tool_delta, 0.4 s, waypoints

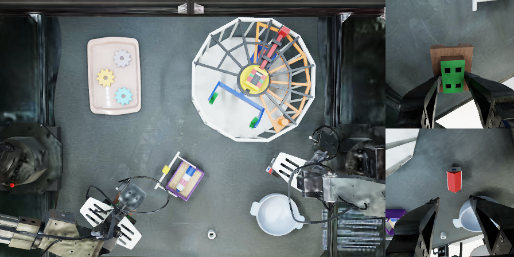R 246 783 -137, -8 100 -2, 85 6 -53, 43. L -187 789 -244, 2 100 1, 80 -1 -61, 34. Camera 897, 1 100 -3, 100 -1 0

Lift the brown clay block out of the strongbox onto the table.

R500500500500501500501 L453472519502499503489
